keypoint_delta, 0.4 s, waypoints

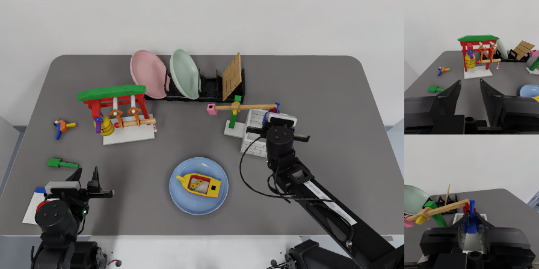R 231 674 397, 17 35 92, 98 0 -19, 14. L -311 691 233, -2 33 94, 100 0 2, 39. Camera 880, 1 89 45, 100 -1 0

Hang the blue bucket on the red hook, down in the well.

R495529500514498498487499503 L500500500504500500495500500
